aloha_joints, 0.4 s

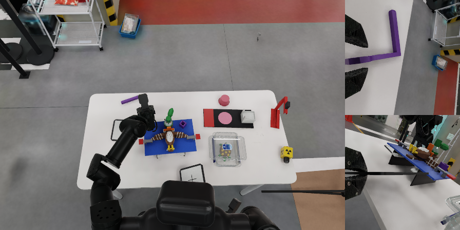R joints 57 -42 25 -128 -63 -17 6, 179 -80 72, 75 56 -35, 3 -56 -83, 5. L joints -48 21 -46 -70 75 32 53, 675 181 63, 70 16 -70, 22 -98 0, 39. Camera 1 41 1280, 45 -2 -89, -3 -100 1
[-0.838, 0.371, -0.799, -1.219, 1.314, 0.552, 0.933, 0.41, 0.989, -0.738, 0.441, -2.228, -1.097, -0.292, 0.097, 0.05]

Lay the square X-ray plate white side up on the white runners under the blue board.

[-0.838, 0.371, -0.799, -1.219, 1.314, 0.551, 0.933, 0.41, 0.782, -0.583, 0.525, -2.050, -1.307, -0.179, 0.338, 0.00]
